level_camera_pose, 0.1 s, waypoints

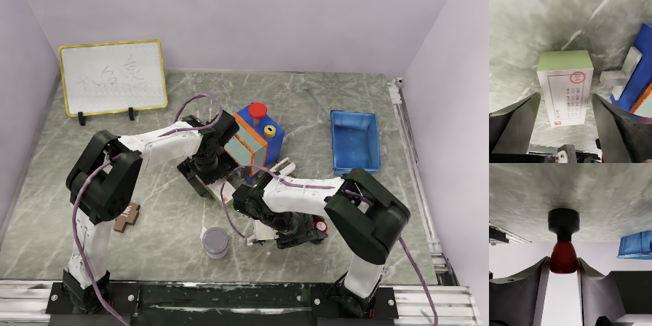R 217 875 340, 56 83 7, -13 0 99, 35. L -42 908 476, 2 99 15, 75 -12 66, 71. Camera 938, 3 86 52, 100 -4 0
R554719335556583507487500599035 L490727369502599515575488566071

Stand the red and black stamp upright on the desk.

R554719335556583507487500599056 L490727369502599515574488566040
